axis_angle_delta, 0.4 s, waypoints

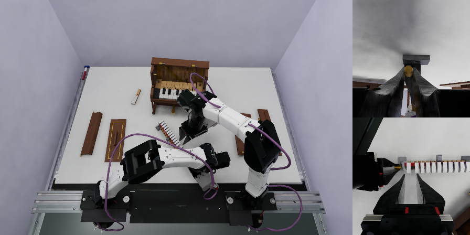R 227 -23 133, -9 13 -99, 83 55 0, 20. L 177 -43 31, 27 17 -95, -57 82 -1, 11. Camera -159 19 971, 51 -1 -86, 1 -100 1

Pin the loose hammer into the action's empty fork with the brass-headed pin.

right position: 0.7 -0.7 2.0; rotation: -0.03 -0.05 1.00 1.1; gripper: 2.0
left rotation: -0.43 0.56 -0.71 0.2; gripper: 0.0
